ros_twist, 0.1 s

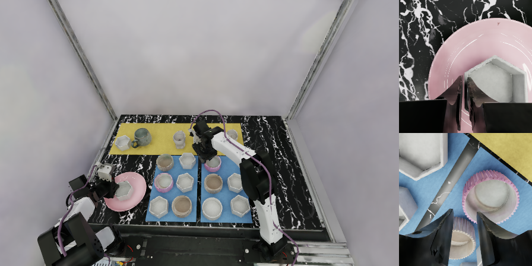R 383 -50 85, 29 20 -94, 58 -81 1, 31. L 249 382 49, 79 -19 -58, -23 -97 0, 4. Camera -121 -54 885, 65 4 -76, 4 -100 -2

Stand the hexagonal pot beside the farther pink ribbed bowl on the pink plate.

right_twist: {linear: {x: 0.000, y: 0.000, z: 0.000}, angular: {x: 0.00, y: 0.00, z: 0.00}}
right_gripper: {position: 0.031}
left_twist: {linear: {x: -0.002, y: -0.002, z: -0.012}, angular: {x: 0.00, y: 0.00, z: 0.00}}
left_gripper: {position: 0.000}
